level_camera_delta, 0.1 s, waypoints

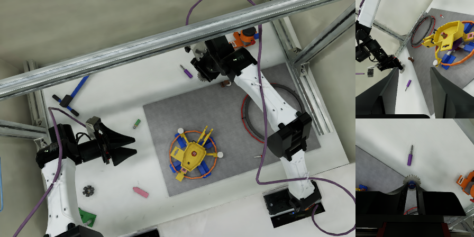R 101 861 342, -39 87 30, 60 0 80, 22. L -144 746 60, 87 32 37, -4 80 -61, 50. Camera 956, 0 98 19, 100 0 0

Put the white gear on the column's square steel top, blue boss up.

R492478459500507500479 L500500500500500501499
